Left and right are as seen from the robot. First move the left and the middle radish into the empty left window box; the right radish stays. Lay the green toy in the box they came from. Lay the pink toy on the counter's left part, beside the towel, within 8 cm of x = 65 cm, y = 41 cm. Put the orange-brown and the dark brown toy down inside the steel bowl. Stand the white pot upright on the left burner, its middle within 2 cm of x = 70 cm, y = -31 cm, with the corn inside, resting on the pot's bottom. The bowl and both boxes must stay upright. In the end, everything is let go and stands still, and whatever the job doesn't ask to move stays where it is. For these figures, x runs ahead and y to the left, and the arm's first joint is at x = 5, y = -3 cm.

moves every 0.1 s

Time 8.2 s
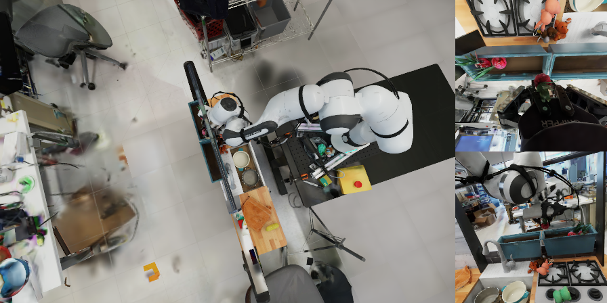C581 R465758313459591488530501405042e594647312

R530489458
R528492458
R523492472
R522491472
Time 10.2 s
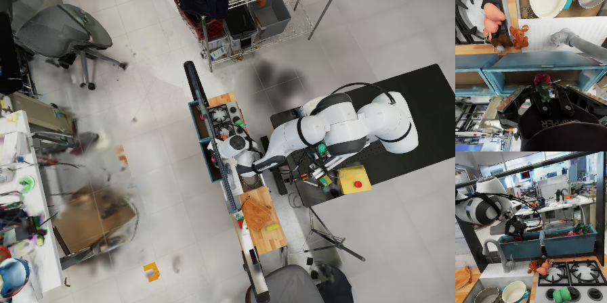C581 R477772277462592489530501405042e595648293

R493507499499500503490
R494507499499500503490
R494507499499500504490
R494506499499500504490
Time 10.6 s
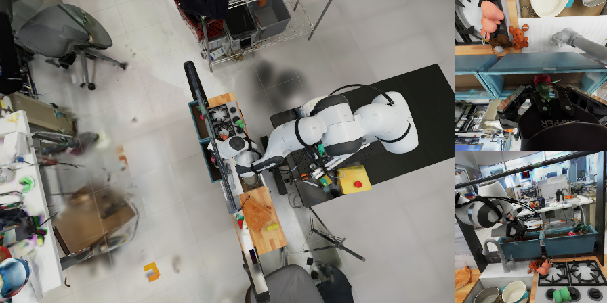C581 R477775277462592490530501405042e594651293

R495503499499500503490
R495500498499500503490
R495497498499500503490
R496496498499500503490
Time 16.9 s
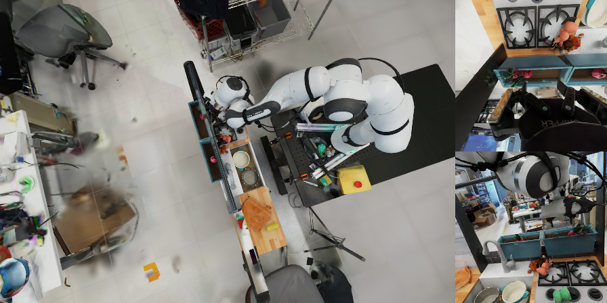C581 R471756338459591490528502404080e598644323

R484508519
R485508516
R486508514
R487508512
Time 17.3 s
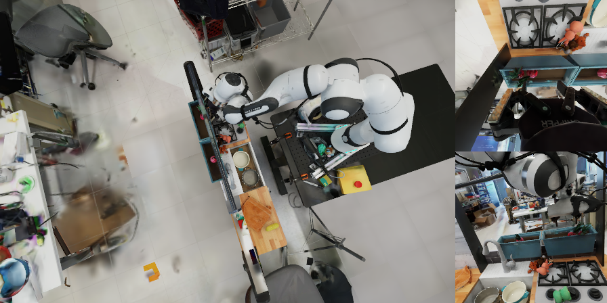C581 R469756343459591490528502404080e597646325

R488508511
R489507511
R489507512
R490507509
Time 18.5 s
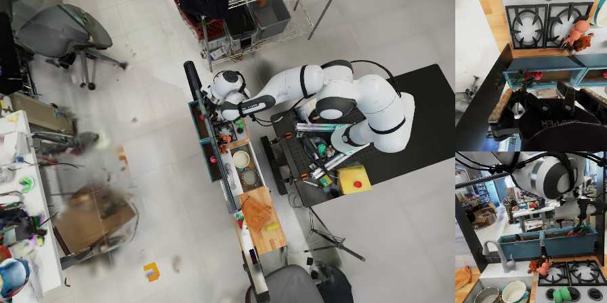C581 R467759347460591488528500404080e596651327

R495496501
R497496500
R500497499
hold
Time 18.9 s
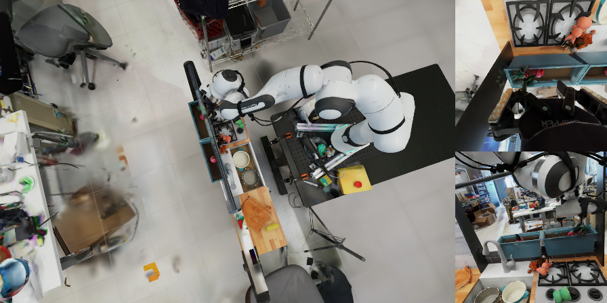C581 R465758347459590488528500404080e595652328

R502500499
R502500499
R502500499
R502500499
R502500499
R502500499
R502500500
R502500500
R502500500
R502500500
R502500500
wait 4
R489505495501499500478
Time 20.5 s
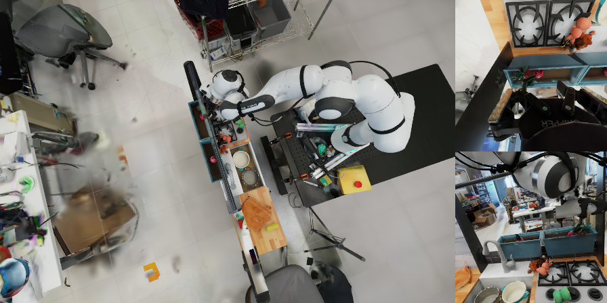C581 R466758347459591488528500404079e595653327

R478511490501498500478
R476521490501498500481
R475531494502499500491
R480529501
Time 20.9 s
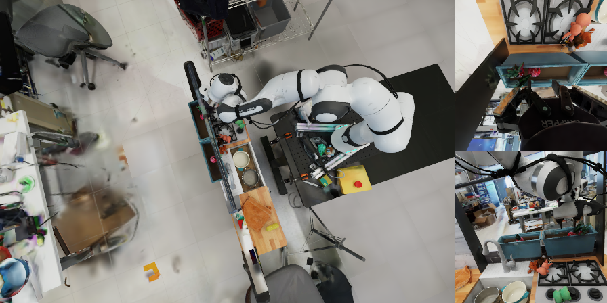C581 R463760343460591486531499405058e594656326

R484530505
R487527507
R488524507
R489518506
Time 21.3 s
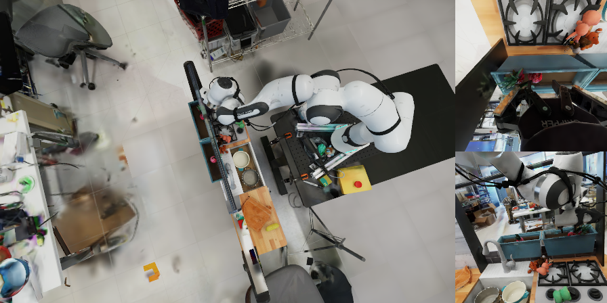C581 R461769342461591486531499405058e592664326

R490516506
R491515505
R491515505
R492515505
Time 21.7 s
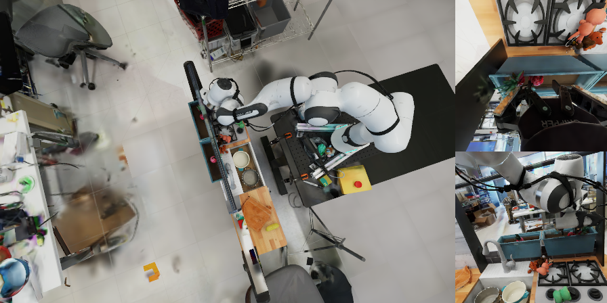C581 R461771343460591487531499405058e592667326

R492517504
R493518504
R493516504
R492512505
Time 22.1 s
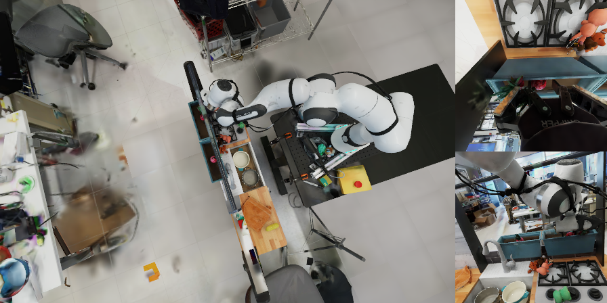C581 R461774342461591486531499405058e591669326

R492508505
R492505505
R492505505
R493505505
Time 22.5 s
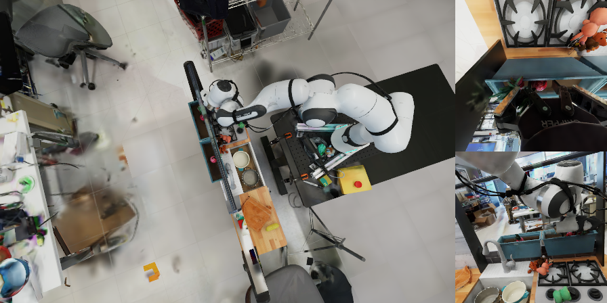C581 R461775343461591487531500405058e591671326

R493505505
R494502504
R495499503
R496496502
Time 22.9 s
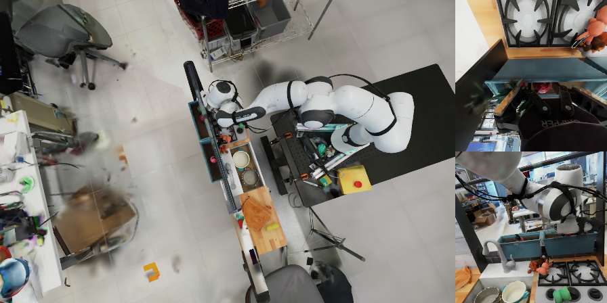C581 R459777343460591489531501405058e591674325

R498496501
R500497501
R502499500
R503501500
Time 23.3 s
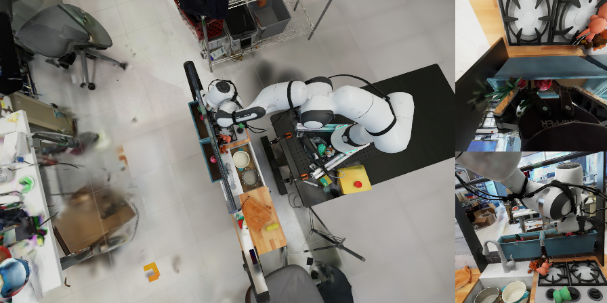C581 R459776344460591489530502405058e591674325

R503501499
R502501499
R502500499
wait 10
R501498500500500500460
R501498500500500500460
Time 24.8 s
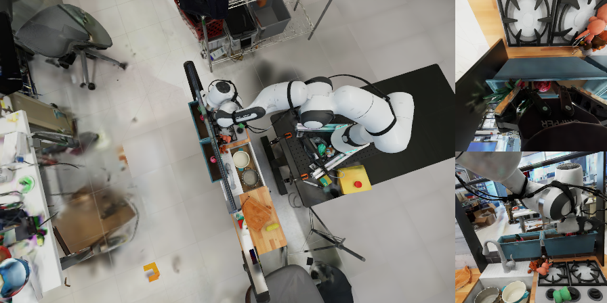C581 R459776344460591489530501405051e591674325

R500498500500500500460
R500499500500500500460
R500499501500500500460
R500500500500500500460
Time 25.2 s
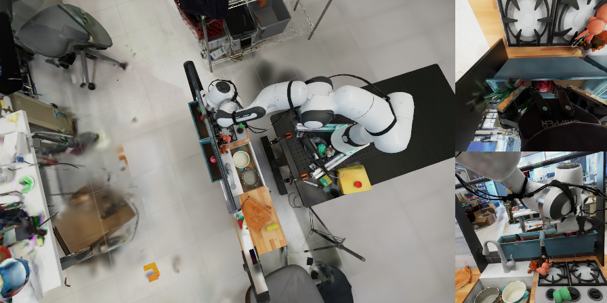C581 R459776344460591489530501405042e591673325

R500500501500500500460
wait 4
R502483501
R505465502
R509449497
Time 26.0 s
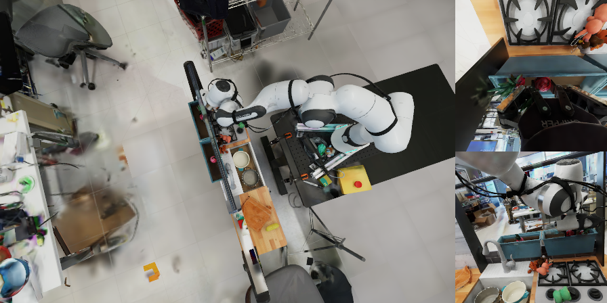C581 R459772344460591489530502405042e591670325

R513438492
R518450477
R521465464
R522481453
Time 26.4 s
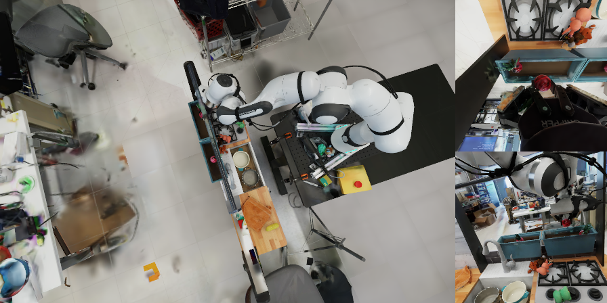C581 R461757339460591489531501405042e594655323

R520492448
R518498447
R516499449
R512499463
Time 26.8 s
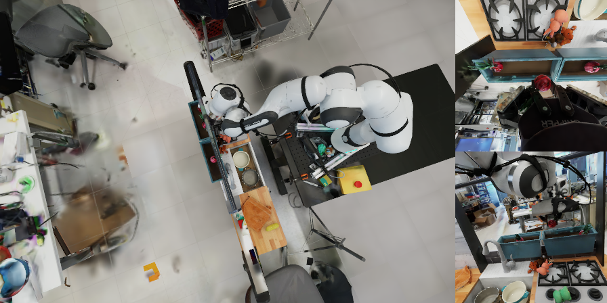C581 R466756323461591488531501405042e595646317

R510497465
R509496464
R509496459
R507496465
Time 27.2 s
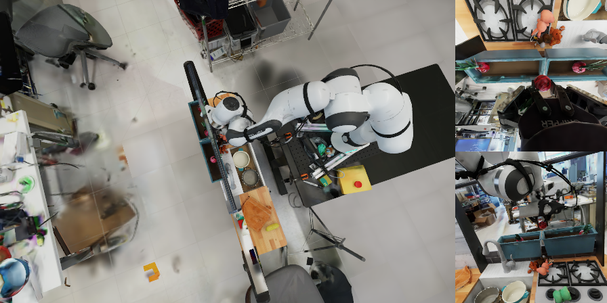C581 R470756312461591488531500405042e596643312

R506498463
R506500462
R506502460
R503511462
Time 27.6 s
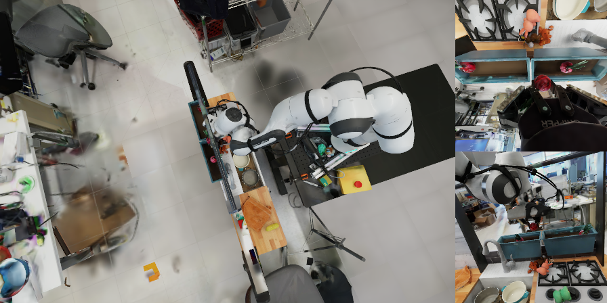C581 R472757302462592488531500405042e597640308

R501520465
R496529477
R491533487
R487534494500501503490
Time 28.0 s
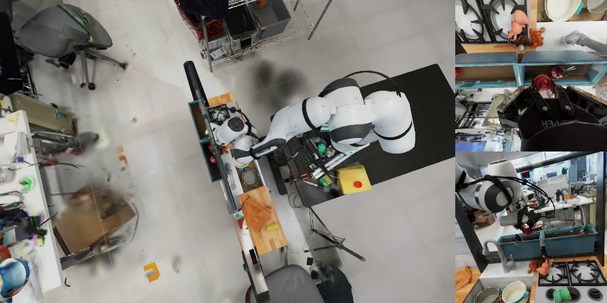C581 R475762293463592488531500405042e597642303

R485526497500501503490
R482521496500501504490
R480517495500500504490
R479516495500500504490
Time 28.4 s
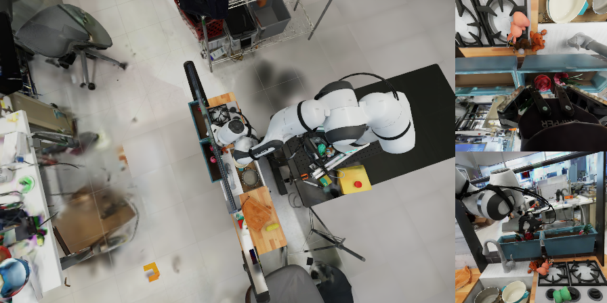C581 R476769294462592489530501405042e595646303

R480516494500500503490
R480515494499500503490
R480515494499500503490
R481515494500500504490
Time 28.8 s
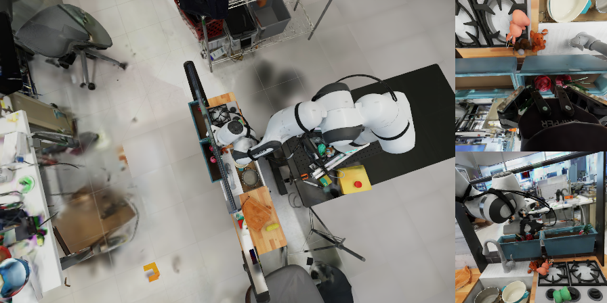C581 R475772294463592489530501405042e594649303

R481515494500500504490
R482512494500500504490
R482509493499500503490
R483506494499500503490
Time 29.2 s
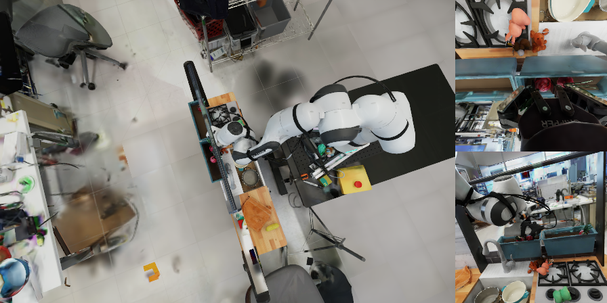C581 R475774294462592489530501405042e593651303

R483504494499500503490
R484504494499500503490
R485505494
R486504494
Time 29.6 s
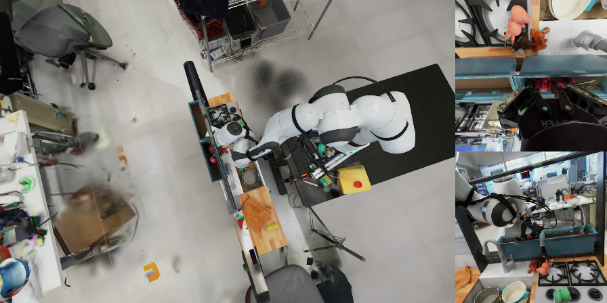C581 R474776293462592489530501405042e592652303

R487501495
R488497496
R492495498
R496495500
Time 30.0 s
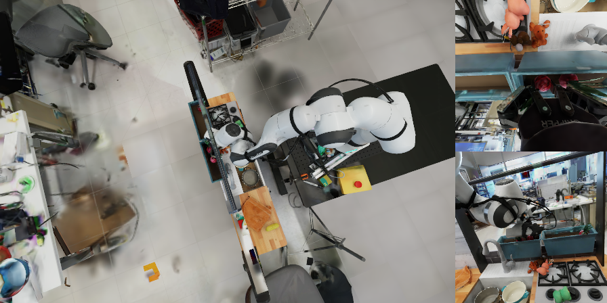C581 R471776292460591488530501405042e592655302

R499497501
R502499501
R503500501
R503500501
R503500501
R503500501
R503500501
R503500501
R503500501
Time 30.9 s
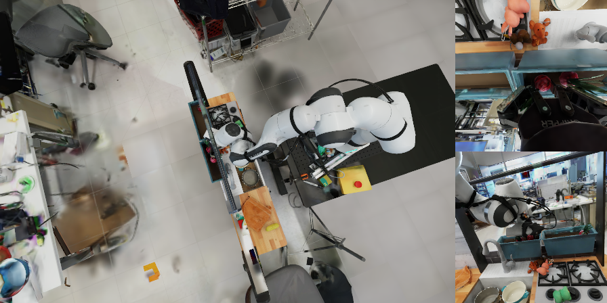C581 R470776292460591488530501404042e592655302

R503500501
R502499501
R502499500
R501498500
R501498500
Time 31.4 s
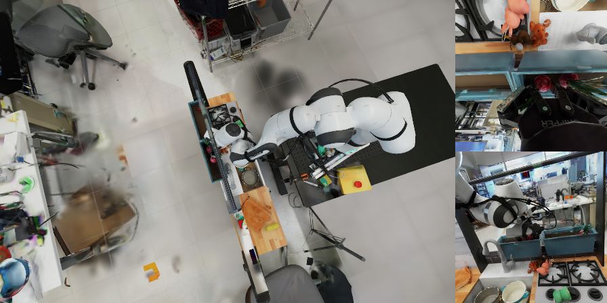C581 R471776292460591488530501405042e592655302

R501498500500500500517
R501498500500500500517
R501498500500500500517
R501498500500500500511
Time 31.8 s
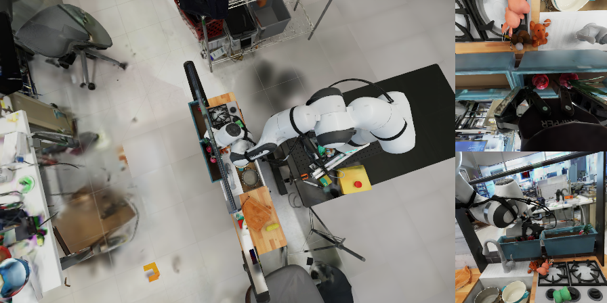C581 R470776292459591488530501405058e592655302

hold
hold
hold
hold
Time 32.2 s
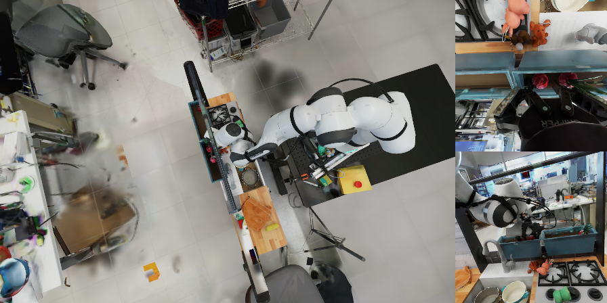C581 R471775292459591488530501405059e592654302

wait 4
R503483501
R507465502
R516449507
R524438512500501498500
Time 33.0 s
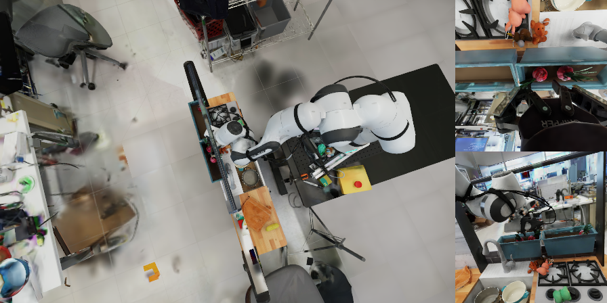C581 R471767293458590489529502404059e594648303

R535452521498507494500
R544470528496513490500
R540488525496514490500
R539503527496515490500
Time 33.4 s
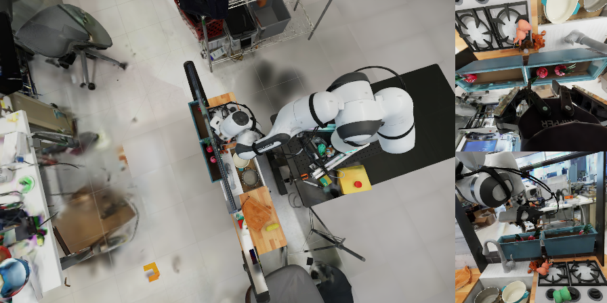C581 R480757300462592490521498402059e600635305

R538511527496515491500
R538515530496516490500
R528510524497513492500
R525509522497516492500
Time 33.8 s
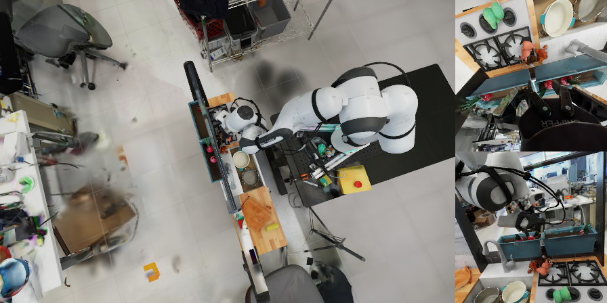C581 R490761309467594491508494400059e602632306

R523509521497520491500
R526514523497525490500
R527519526497527490500
R519514517498520492500
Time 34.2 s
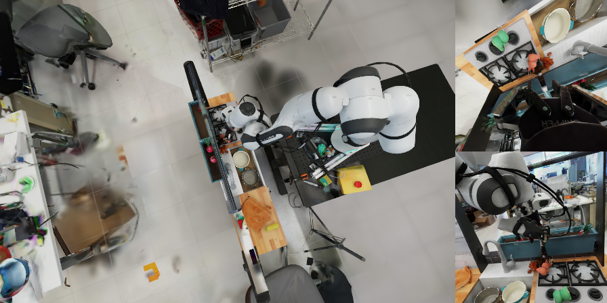C581 R497766317474596495486491401059e602632306

R519516518499520492522
R519518520499522492522
R514516517499518493519
R515520519499519493510
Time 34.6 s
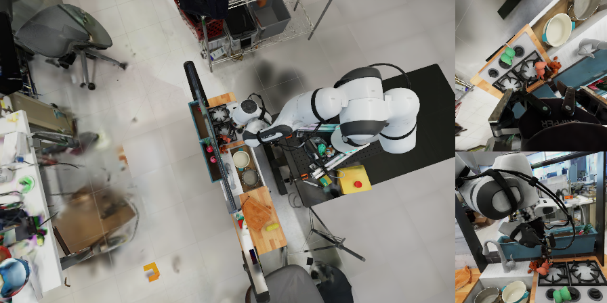C581 R504770323479598497468491406080e602632305

R517524522499521492500
R512521518500518493500
R513523521500519492500
R515524522500522492500
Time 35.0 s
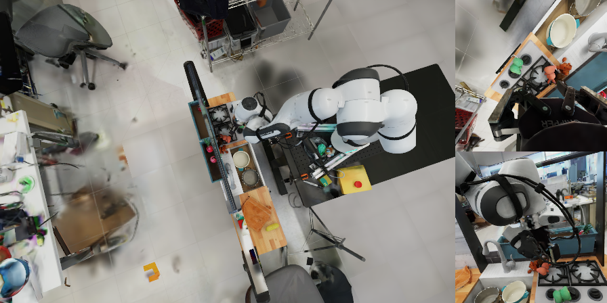C581 R511776330486599499451492413081e601633305

R510520517500518493500
R510521519500518493500
R510521518500518493500
R509520518500518493500
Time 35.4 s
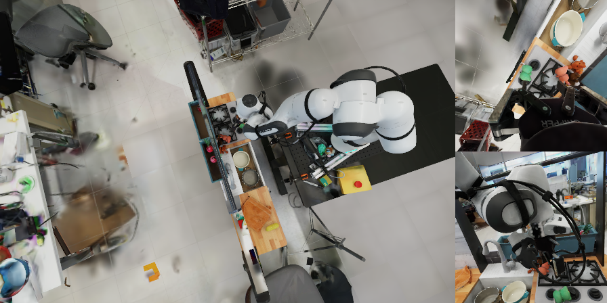C581 R518781336492600499436494423081e600636306

R502516513501513495500
R499514511501511496500
R497513509501510496500
R497512509501510496500
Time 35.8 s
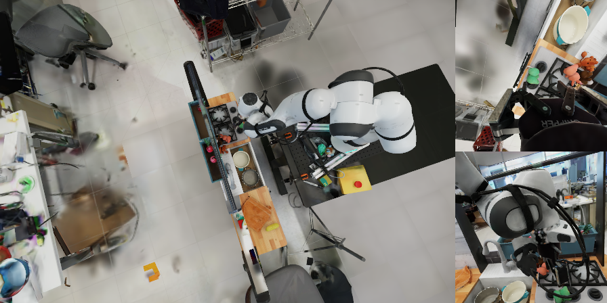C581 R522785339496600499428497430081e599637306

R495511509501509497500
R494511508501508497500
R493510507501508497500
R493510507501507497500
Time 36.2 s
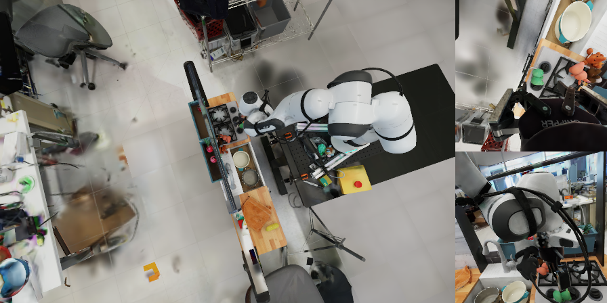C581 R524786342498600499424498435081e598638306

R492510507501507497500
R491509506501506497500
R490507505501504498500
R488506503501503498500
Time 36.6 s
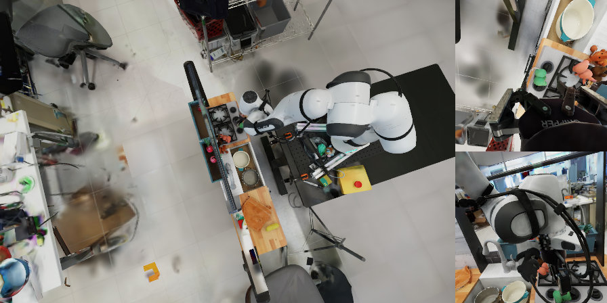C581 R525788343500600499421499438081e598639306

R488505502501503499500
R487505502
R487505502
R488504502
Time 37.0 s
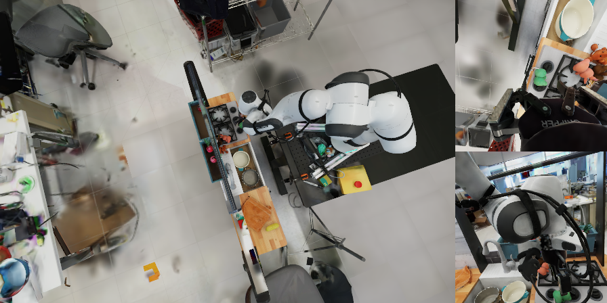C581 R524788343500600499420500440081e597640306

R489502501
R492501501
R496499500
hold
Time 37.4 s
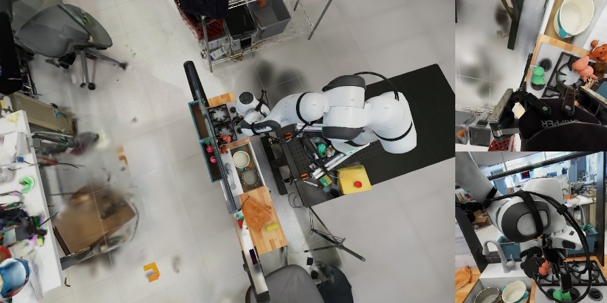C581 R522789343500600500420500440081e596643305

R501498501
R502498501
R502498500
R502499499
R502499499
R502499499
R502499499
R502499499
R502499499
R502499499
R502499499
R502499499
R502499499
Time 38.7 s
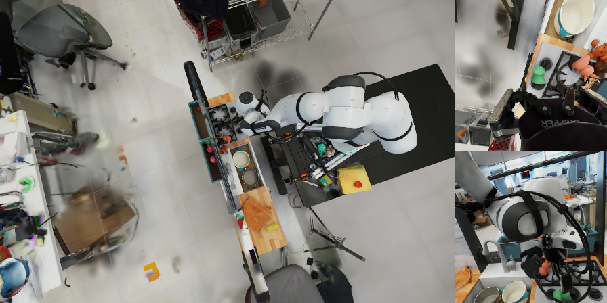C581 R522789344500600500420501440081e596643305

R501498499
R500498499
R500498499
R500498499
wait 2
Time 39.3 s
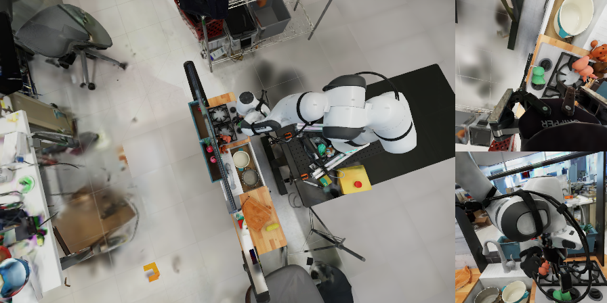C581 R522789343500600500420500440081e596642305

hold
hold
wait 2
R499514501500500500477
R499525501500500500477
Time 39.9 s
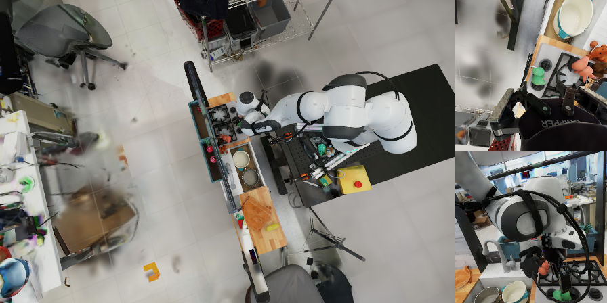C581 R522789343500600500420500441078e596642305

R499527502500500500479
R497532504501500500489
R493533506
R490532506
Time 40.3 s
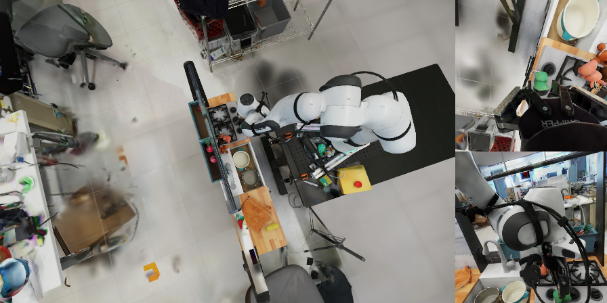C581 R525795342502600498419501441057e595645307

R488526505
R488524505
R488521505
R488520505
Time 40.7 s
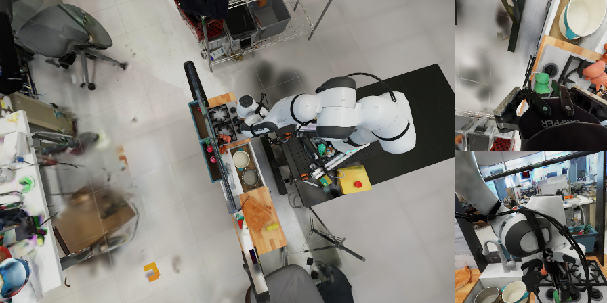C581 R525799342503600499420501440057e594649307

R488521505
R489521505
R489522505
R489520505
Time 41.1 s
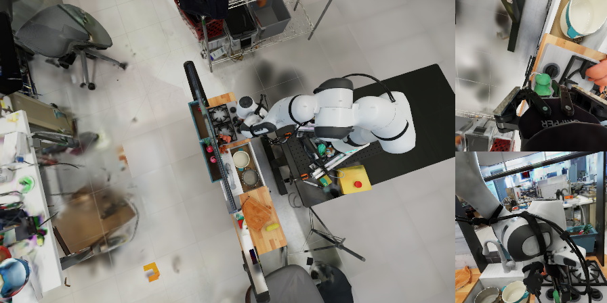C581 R525802342503600499420502440057e593651308

R489517504
R490514504
R490512504
R490511504
